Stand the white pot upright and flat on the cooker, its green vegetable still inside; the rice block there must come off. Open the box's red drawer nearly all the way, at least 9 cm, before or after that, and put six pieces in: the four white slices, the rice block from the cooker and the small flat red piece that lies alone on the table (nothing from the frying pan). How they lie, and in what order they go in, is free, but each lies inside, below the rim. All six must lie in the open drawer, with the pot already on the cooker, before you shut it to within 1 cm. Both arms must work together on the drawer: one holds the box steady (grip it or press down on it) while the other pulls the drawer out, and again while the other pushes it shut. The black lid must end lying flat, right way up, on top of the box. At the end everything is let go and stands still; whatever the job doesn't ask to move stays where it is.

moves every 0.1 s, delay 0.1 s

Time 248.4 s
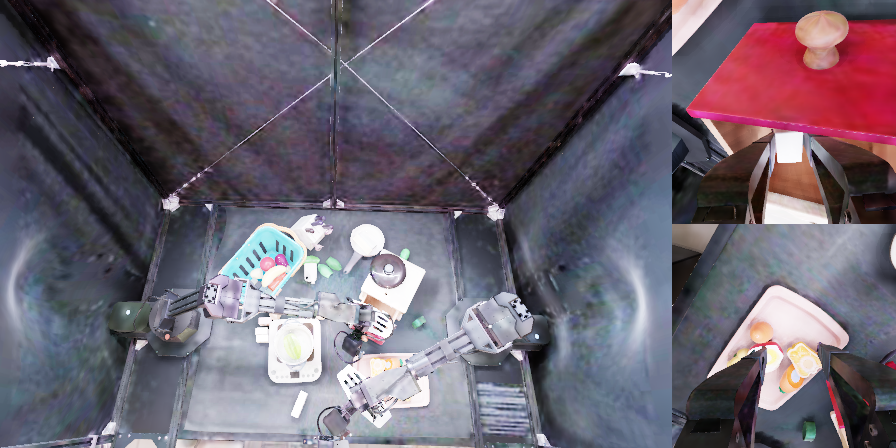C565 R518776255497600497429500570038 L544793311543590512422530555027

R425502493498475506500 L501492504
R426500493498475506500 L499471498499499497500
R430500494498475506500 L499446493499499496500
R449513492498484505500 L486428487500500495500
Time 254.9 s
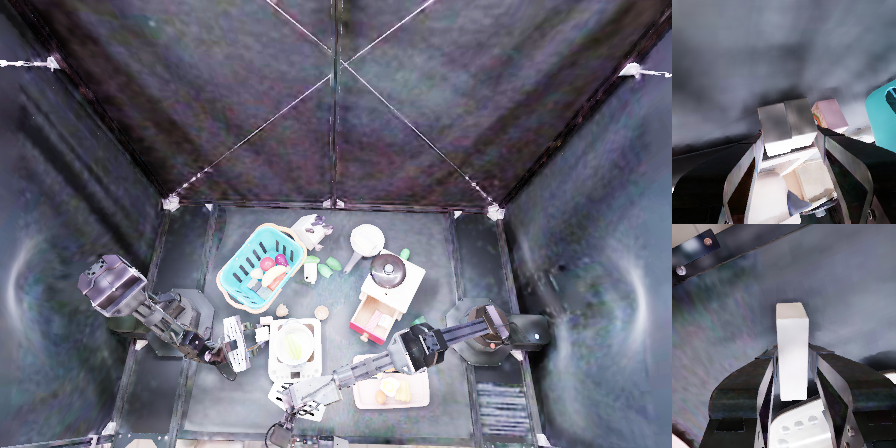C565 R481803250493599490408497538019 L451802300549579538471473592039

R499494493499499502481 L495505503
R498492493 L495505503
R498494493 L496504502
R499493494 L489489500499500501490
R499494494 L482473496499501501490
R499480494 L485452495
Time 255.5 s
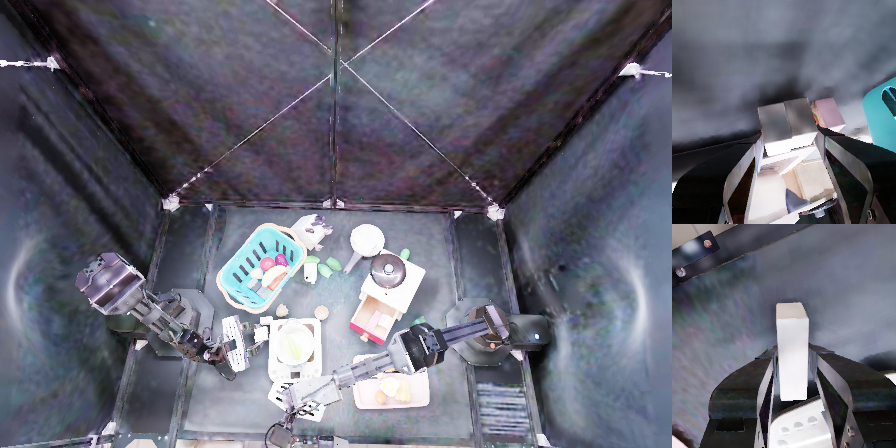C565 R481803250493599490408497538019 L450800300548579537472474592039

R499465495 L490440495
R503448497499499503490 L496444495
R505435501499499504490 L496455496
R504433502498499505490 L498474497
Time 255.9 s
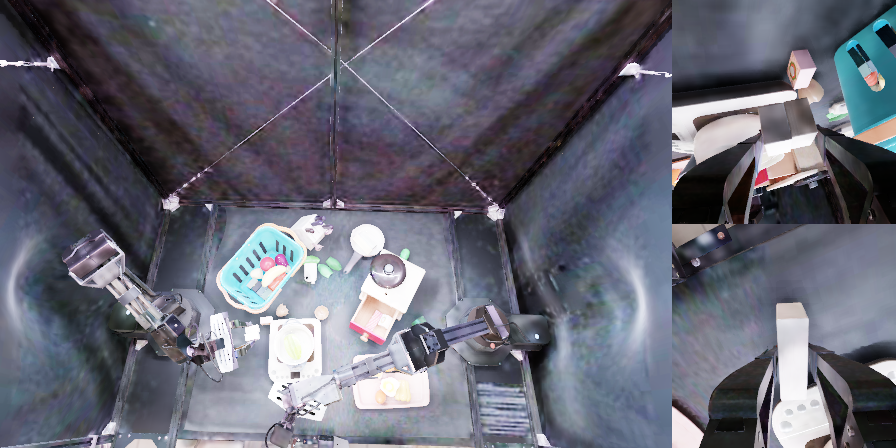C565 R483797251496600491407499538019 L447781298548580537473474593039

R502440502498500506490 L499489499
R500459502498500505490 L500497499
R498470499498500505490
R496477497499500505490
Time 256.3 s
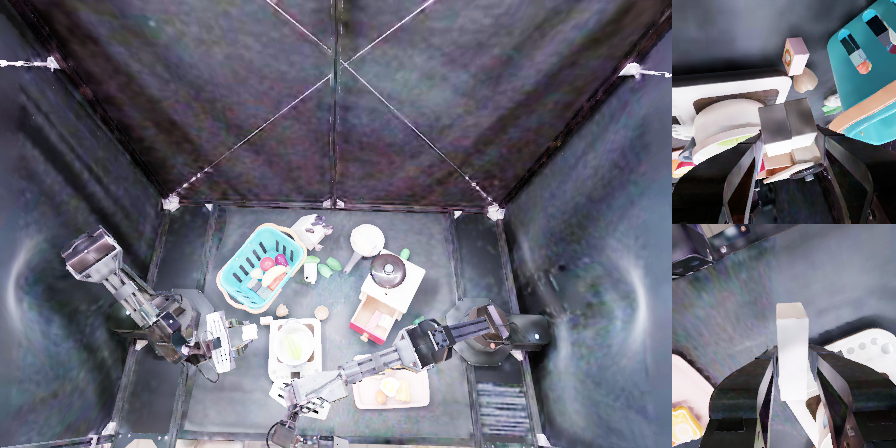C565 R485785252495599491407499537019 L447777297548580537472474592039

R496478498498500505490
R496479497499500505490
R496479497499500505490
R496481498498500504490
R497481497498500504490
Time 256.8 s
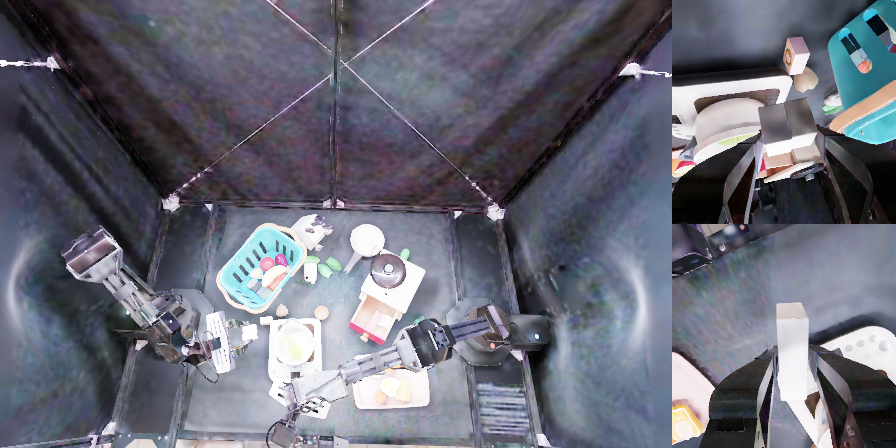C565 R485785252495599491407499537019 L447777297548580537472474593039

R496481497498500504490
R496480497498500505490
R496482496499500504490
R496482497499500504490
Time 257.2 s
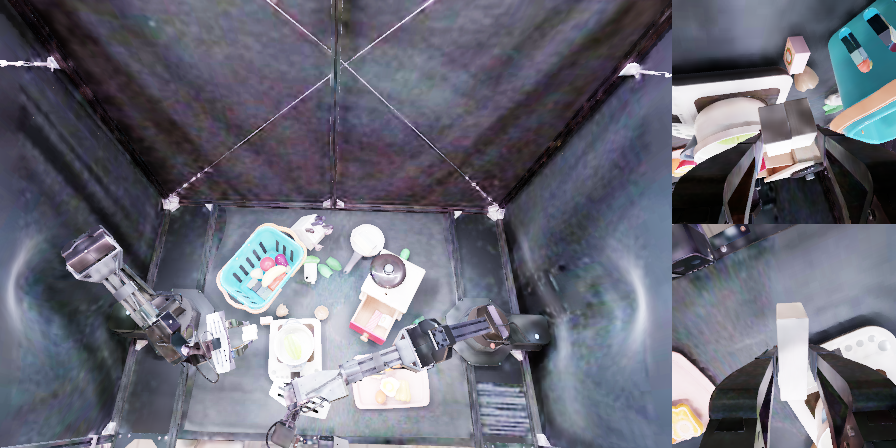C565 R485784252495599491407499537019 L447777297548580536472474593039

R497484498499500504490
R497486497499500504490
R497486499499500504490
R498486498499500503490
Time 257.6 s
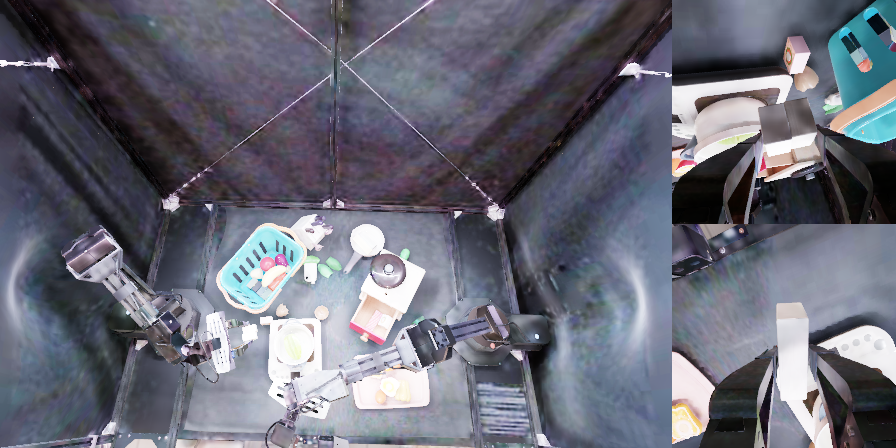C565 R484783252494599490407498537019 L447777297548580536472474593039

R498486498499500503490
R498485497499500503490
R497486498499500503490
R498486497499500504490
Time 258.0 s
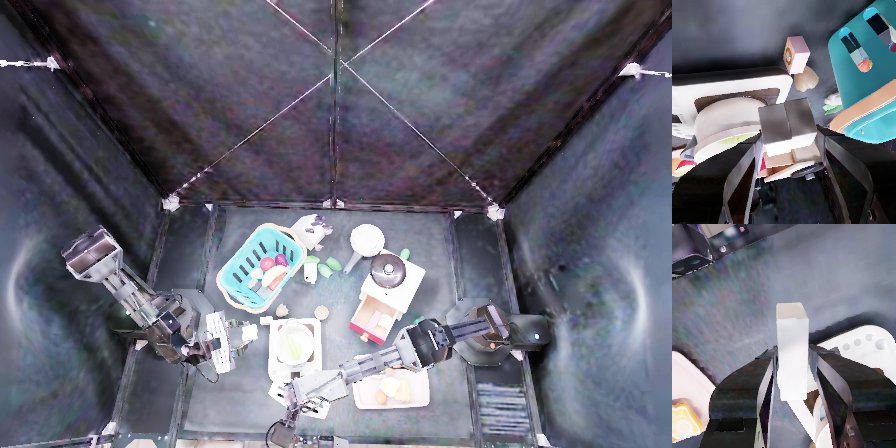C565 R485783252494599491407498537019 L447777297548580537472474593039

R497488497499500504490
R498486497499500504490
R497485499499500503490
R498484498498500503490
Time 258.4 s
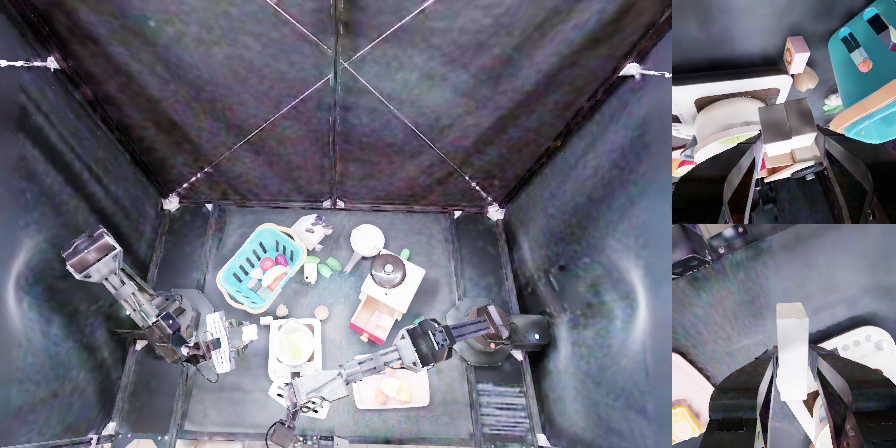C565 R485784252494599491407498537019 L447777297548580537472474593039

R498484497498500503490
R497484497499500504490
R497485497499500504490
R497484497499500504490
R511477499500505503490 L518498504497495501490
R526471500500510501490 L536495507493490503490
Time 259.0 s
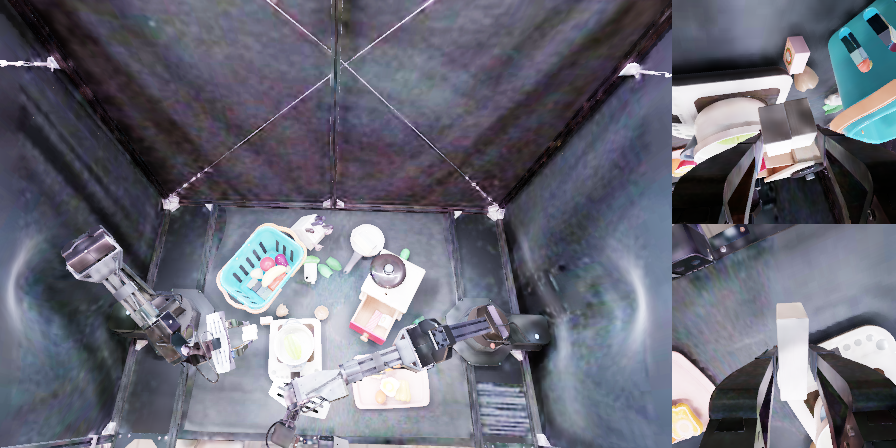C565 R485784253495599491408498538019 L447777297548580536472474593039

R541468499500516501490 L559490511488485503490
R550470497501519501490 L571487511485483502490
R560477497501521500490 L573489510482481501490
R568483498501522499490 L572490509481480501490
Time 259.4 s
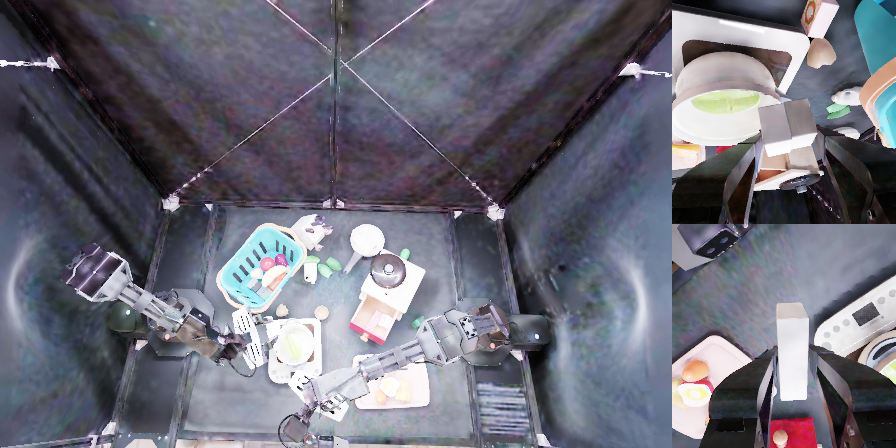C565 R500778255496600495418500558019 L467775299538587533459484590039

R571486501501523499490 L575493508480479501490
R572486503502523499490 L579494508479479501490
R571490502502522499490 L580494510479479501490
R570490503502522499490 L580492510480480501490
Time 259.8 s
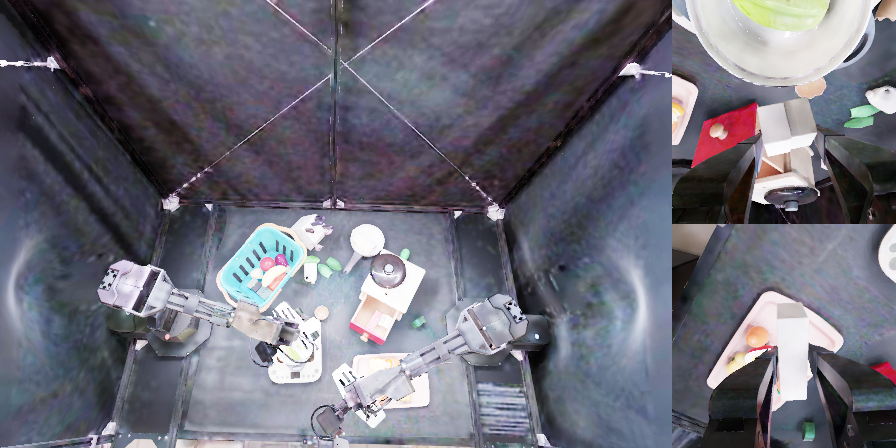C565 R528774256499600499443500582019 L498774302527595518435504576039

R558492501501518499490 L580490510480479501490
R546495502501514499490 L580490508480479501490
R525496500500507500490 L572492509482481500490
R511498499 L565494508483483499490
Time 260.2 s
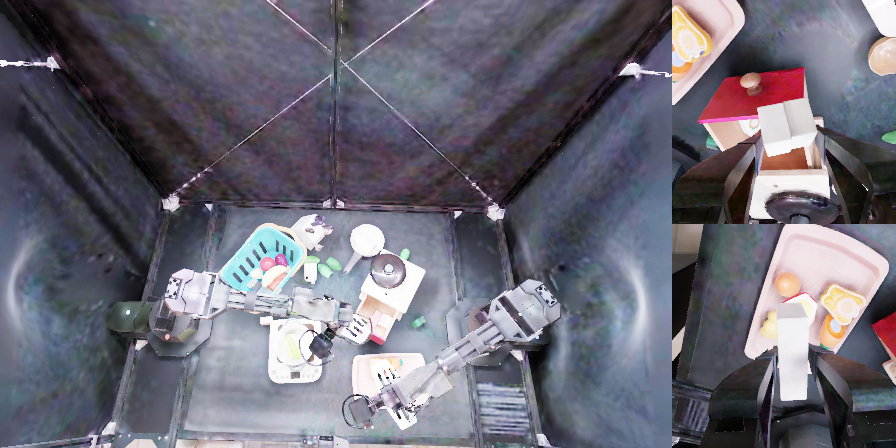C565 R545772257501600501460499591019 L526776304521598503419516557039

R503499499 L539506505489489499490
R501498498 L516516502494494499490
R501498498 L505516500498498498490
R499497498 L502515498498499497490
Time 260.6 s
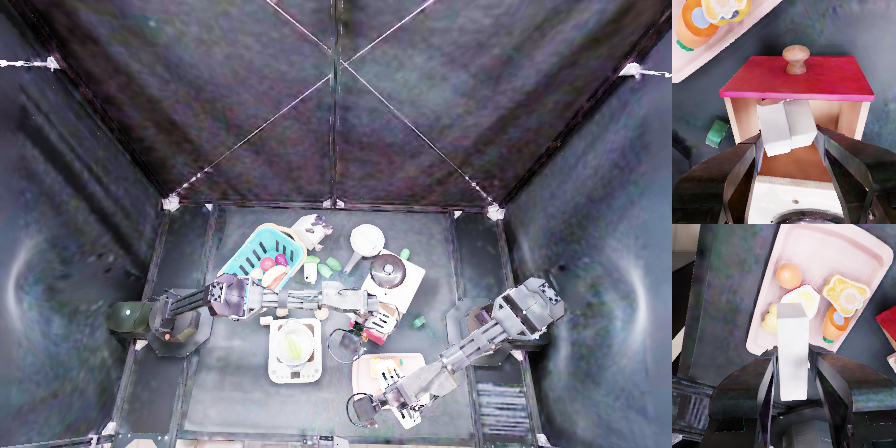C565 R546772257501600501460499591019 L535783306519598497414518548039

R500498497 L500505499499499498514
R500498498 L500495498498499498507
R500498498 L500489498499499498505
R500499497 L500488499499498498500
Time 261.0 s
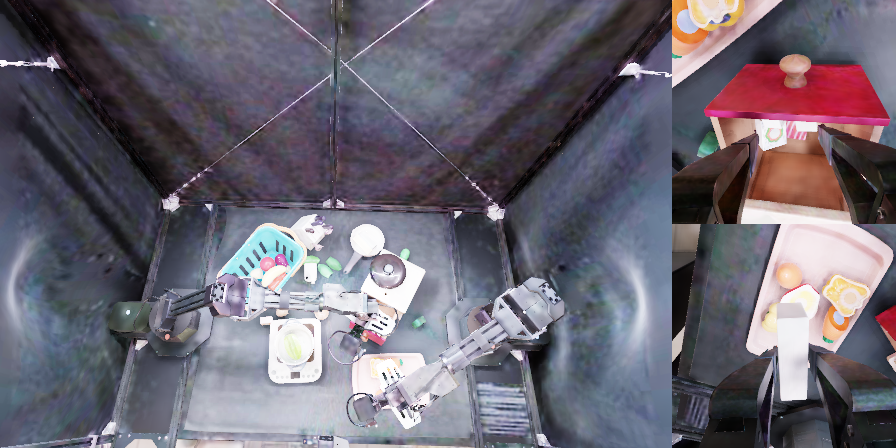C565 R546772257501600501460499591019 L535788306519598496414518548046

R500498498 L500489500
R500498497 L500487499499499498500
R499499498 L499489498
R500499498 L501487498499499497500
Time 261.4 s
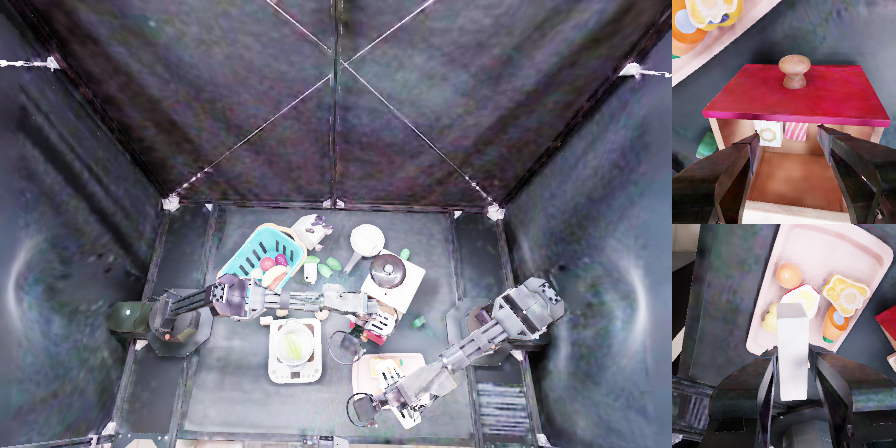C565 R546772257501600501460499591019 L535789306519598497414518548046

R500499498 L500487499499499497500
R500499497 L498464498498499496500
R500499498 L495441497498499495500
R499498498 L480436495504503496500
R500497498 L466440493510507496500
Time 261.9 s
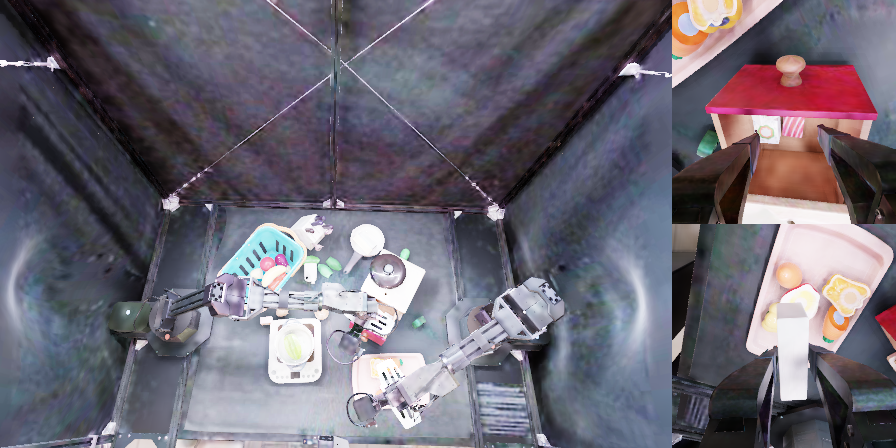C565 R546772257501600501460499591019 L533782306518598498414517548046

R500498498 L445460489517512498500
R500499497 L430475487522515500500
R499498497 L423482489524516500500
R500498497 L421487493525515500500
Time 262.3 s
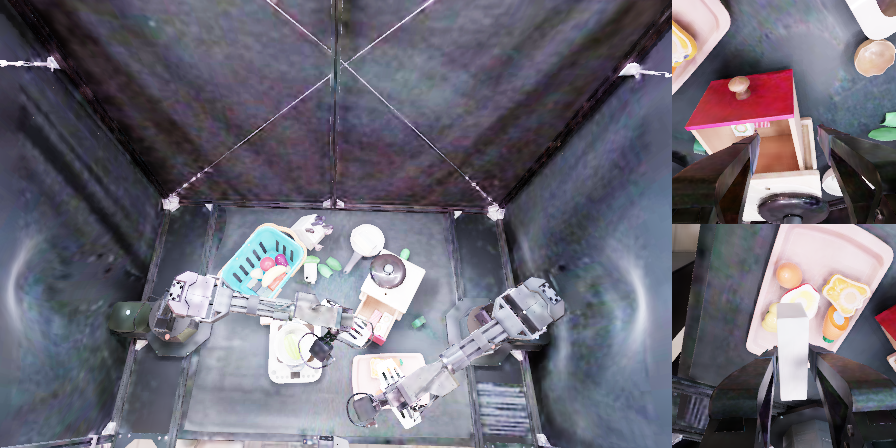C565 R546772257501600501460499591019 L514776303516597516422503563046

R500498497 L421490494524515499494
R499498497 L421491494524516500494
R499498498 L421492496525516500500
R499498497 L420494495525517501500
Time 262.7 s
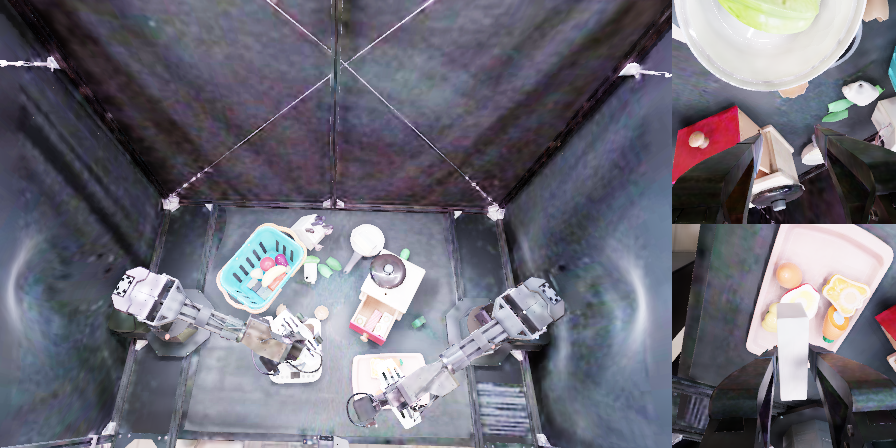C565 R546772257501600501460499591019 L487775301520589541437480575041

R500499498 L421496496525517502500
R499498498 L424497497525516502500
R499498497 L437512504521512501500
R500498497 L449528510517509501500
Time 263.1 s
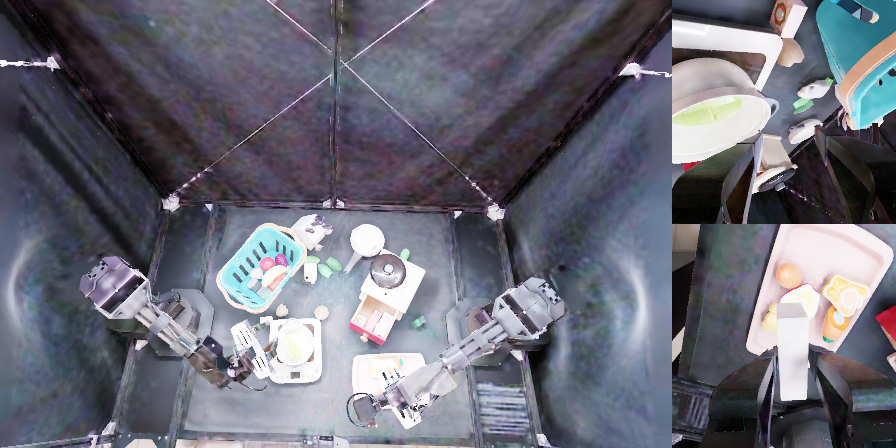C565 R546772257501600501460499591019 L460774298528574561454455576041

R500498497 L471543520510504501500
R500498498 L486552523504501501500
R500498497 L495546523
R499498497 L498536520
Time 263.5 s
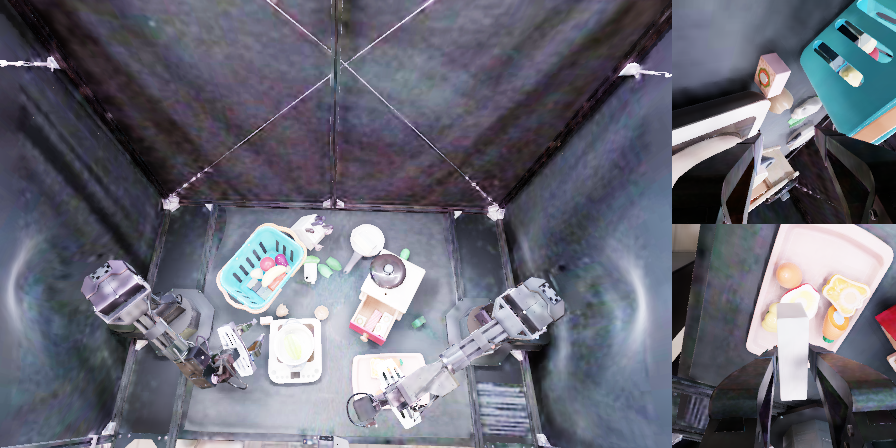C565 R546772257501600501460499591019 L451789303532567567458447574041

R499498497 L498519514
R499498498 L497508509
R499498498 L496502506
R499498498 L497500506
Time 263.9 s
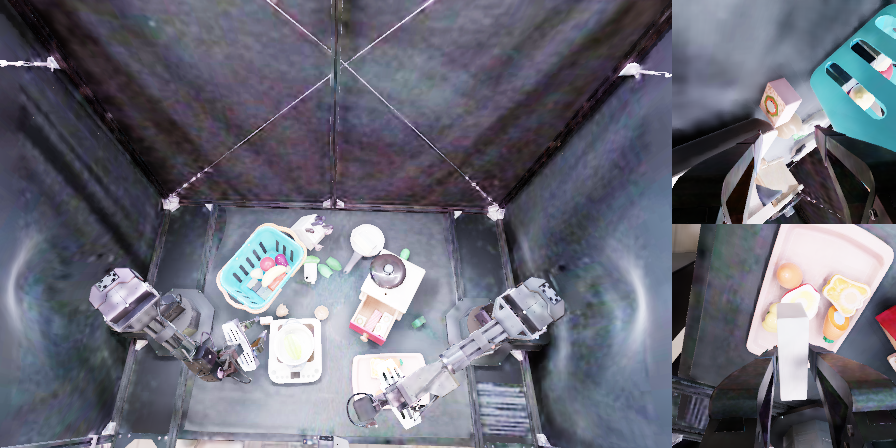C565 R546772257501600501460499592019 L451795306532568566459447574041

R500498499 L496501505
R499498498 L497500504
R500499497 L496500506
R500499499 L496500506
R499498498 L497500505
L496500505
R500499498 L497500505
L496500506
R499498499 L497499505
R499499498 L496500505
R499499499 L496500505
R499498499 L496500505
R499499498 L496499505
R499498498 L497499505
R500499499 L496500505
R499498498 L496500506
R499498499 L496500506
R499498498 L496500506
R499498499 L496500505
R499498498 L496500505
R499498498 L497499505
R500499499 L498499503
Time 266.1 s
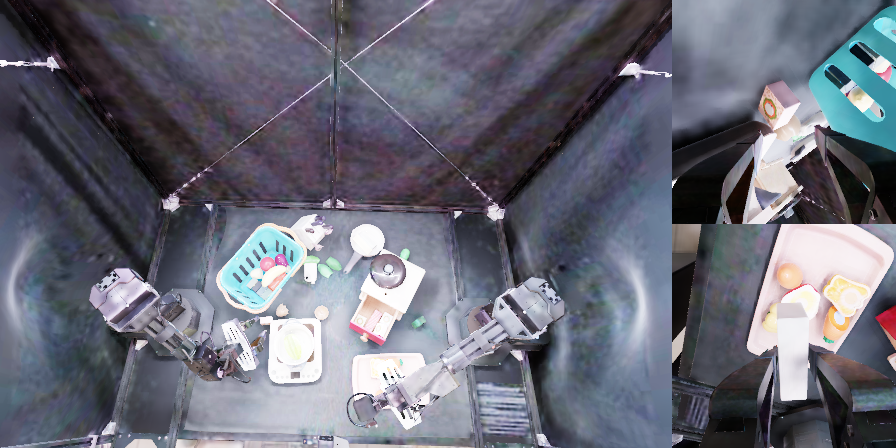C565 R546772257501600501460499592019 L451796307531567567459446574041

R500499499 L498500504
R494499518501495504490 L499505508499497498500
R489500536502489506490 L500510513497496496500
R482500560502483509490 L500514514497497498500
R479502574503480510490 L499515513
R477502581503479511490 L499514511
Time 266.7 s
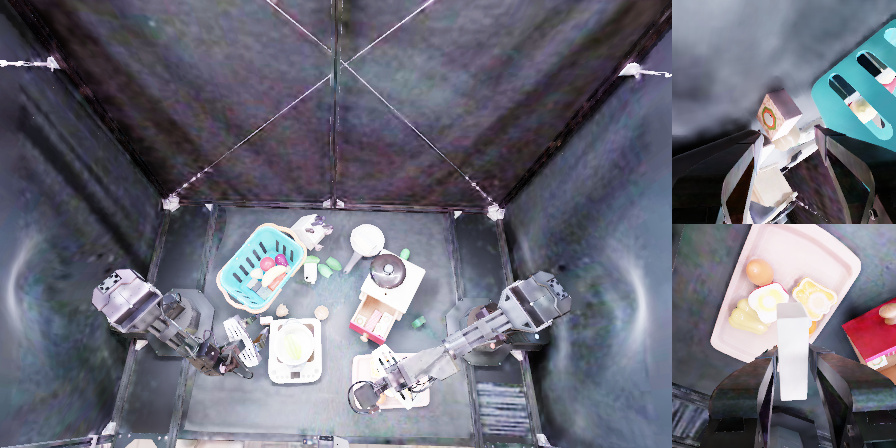C565 R541772274493600501441494581019 L451800310532569565455450574041

R478502581503479511490 L500514510
R478503579503479511490 L499509507
R479504576503478511490 L498504505
R485521557502485508490 L498501503
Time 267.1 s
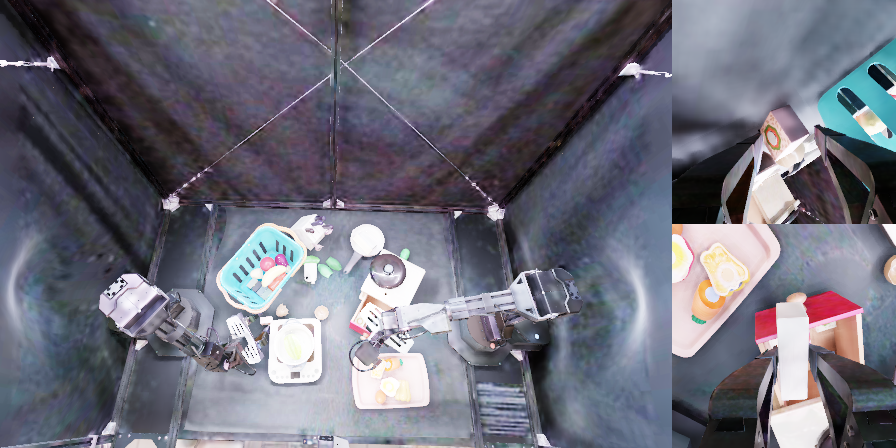C565 R534773298481598500423485562019 L452803311532569565455450574041

R491538538501493504490 L497501503
R497547516 L497500503501499500460
R499547505 L498500503500499499460
R501540501 L497500502500499500474
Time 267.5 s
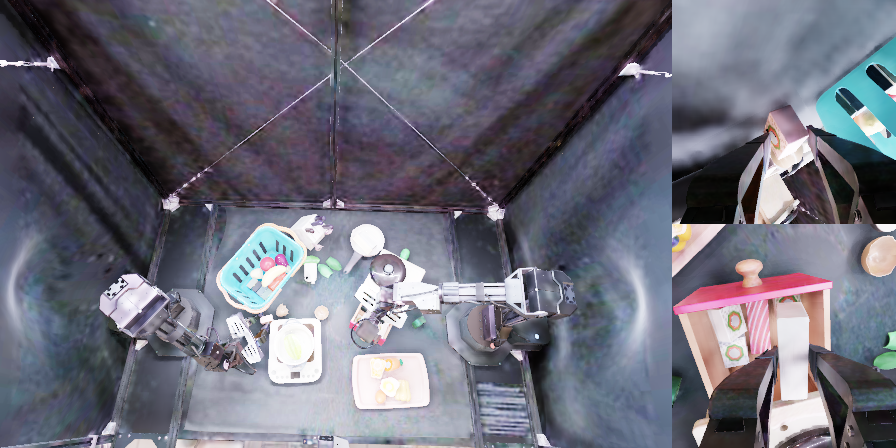C565 R532784311475597499418479554019 L452803312532568566455450574027

R501534500 L498501501500500500476
R502523501499500499514 L498501501500500500476
R500512501500499499507 L497501501500500501476
R500507500500500499505 L498501501
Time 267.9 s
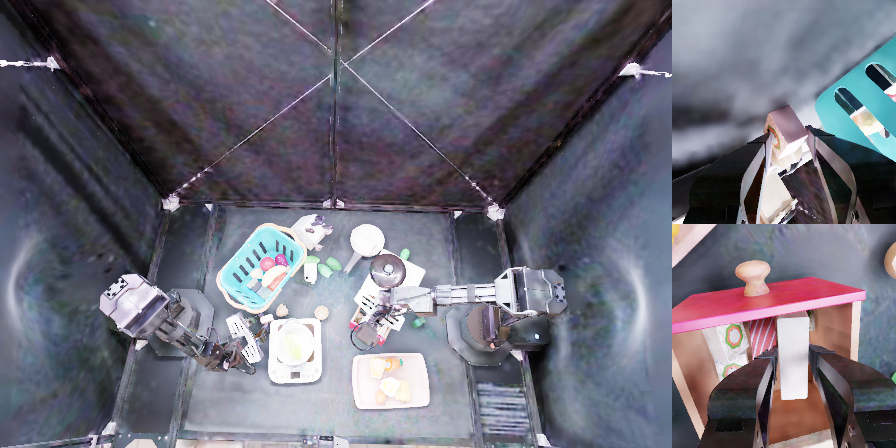C565 R532792311474597498418479554024 L452803312532568566454450573026

R501506501 L498501501
R501505501 L497501501
R502506500 L497501501
R501505500 L497501502
R501505500 L498483491499501500490
R501506500 L499467480
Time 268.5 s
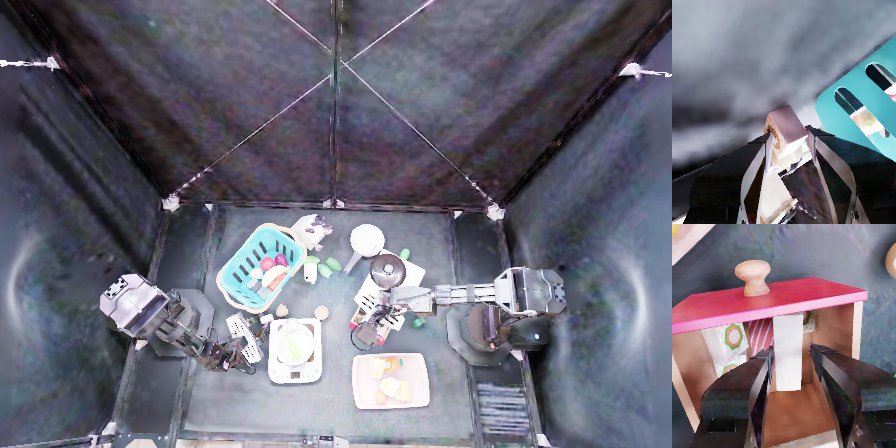C565 R532792311474597498418479554026 L451802312531568566454450573024

R498485501500500500500 L499447470499501499478
R496466501 L497437466499500499479
R497442505 L497442470499500499479
R502431509501500502500 L498452474
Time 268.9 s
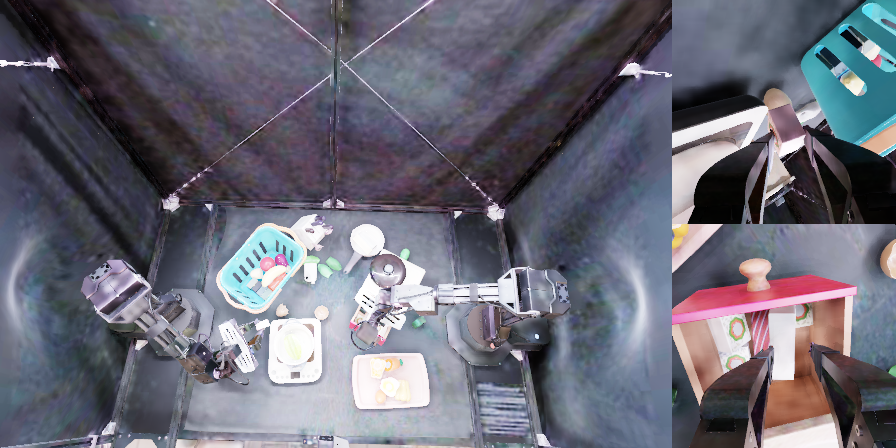C565 R532784311476597498418481553026 L451783302532568566455450574022

R510446515497509500495 L499471484
R515466516493517497495 L500485492
R522484522490524494493 L500493496
R527493525489527493495 L501496496
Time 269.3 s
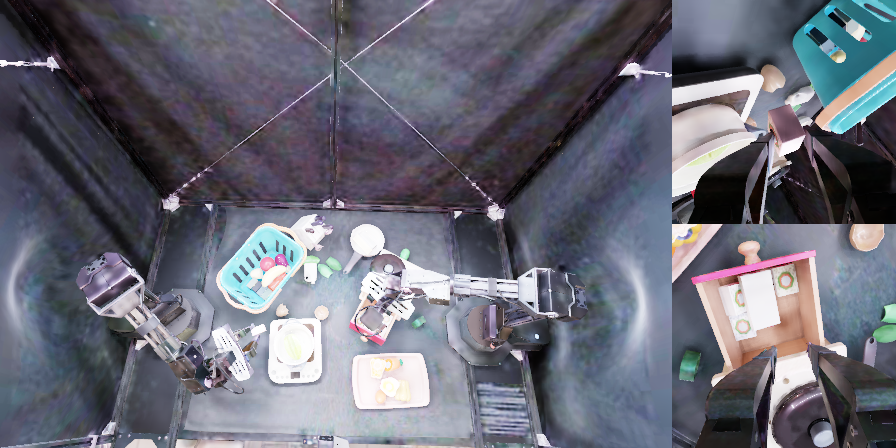C565 R538770316479598496427487567020 L450777299532568566455450574022

R530495528490527493493 L502496496
R532497529489527493495 L501496497
R534498529489526493493 L501496497
R534499528489527493495 L501497496
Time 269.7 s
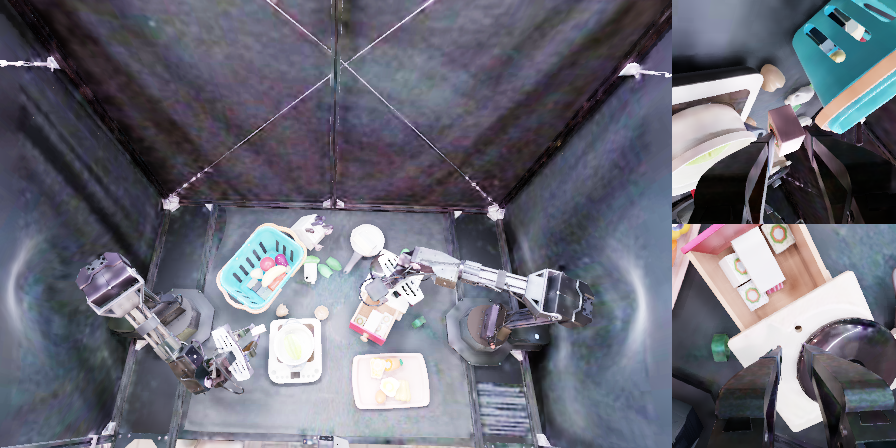C565 R549767327484598490453501588011 L450777299532568566455450574022

R534500528488527492500 L501497496
R533499528489527493500 L500497497
R529501525488527492492 L501496497
R523501522488527493492 L501497497
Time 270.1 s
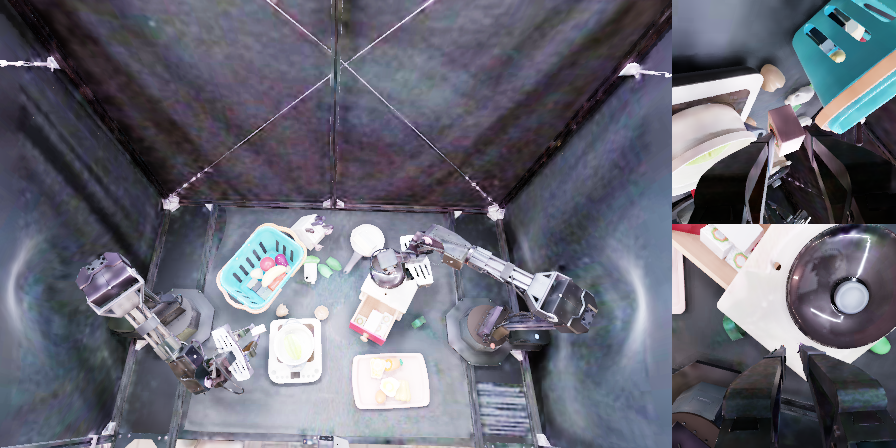C565 R559767335487598483481514597005 L450777299532568566455450574022

R517514516492516495500 L501497498
R514525513495506497500 L501497497
R508522507497501498500 L501496498
R504514503 L501497496
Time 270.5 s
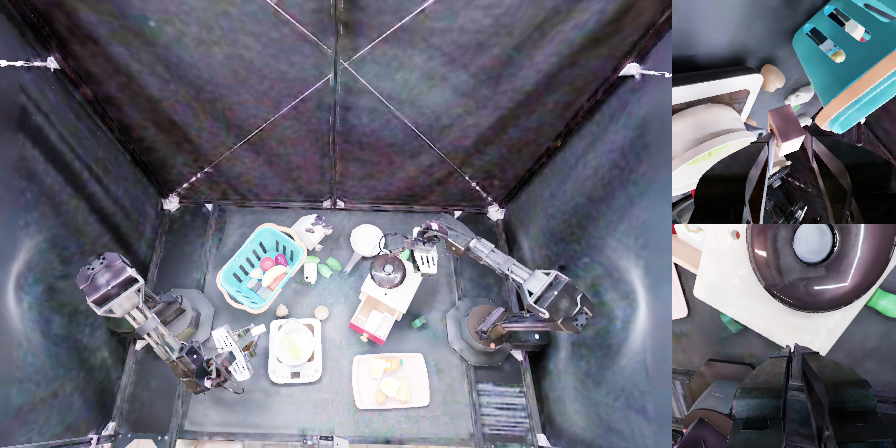C565 R566771341489597478501523597000 L450777299532568566455450574022

R500507500 L501497497
R500506499 L501497497
R500505500 L501497497
R500505500 L501497497
R500505499 L502496497
R499505500 L500497498
R500505499 L500498498
R500505500 L500498498
R500505499 L501497498
R500506499 L500497498
R500505500 L501497498
R500505499 L500498498
R500505500 L501498498
R500504501 L500498498
R499504500 L501497498
R499504500 L501498498
R499505500 L500499498
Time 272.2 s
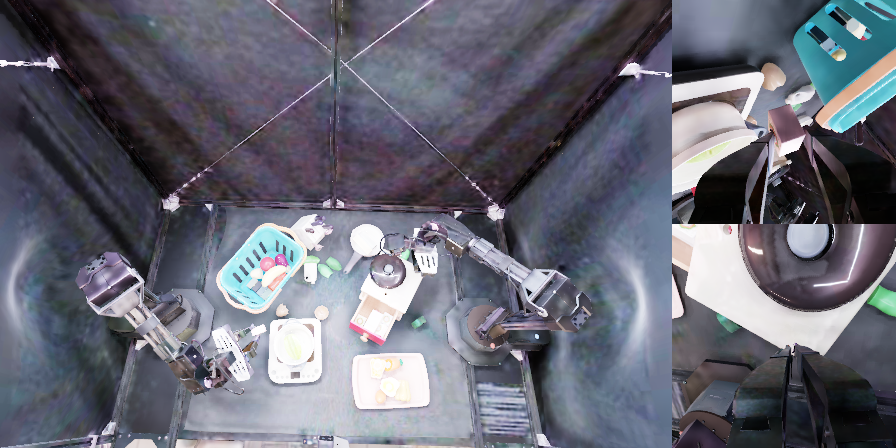C565 R567772341489597478501523597000 L451777298532568566455450574022

R500505500 L500498498
R500504500 L500498499
R500504500
R500504500
R500504500 L501498499
R500505500 L500498499
R500504500 L500498498
R500504500
R499504500 L516495504497496499490
R499504500 L532491508494491498490
R500504500 L553489515492488496490
R500503500 L566488517491487495490
R500503500 L571489517487484493490
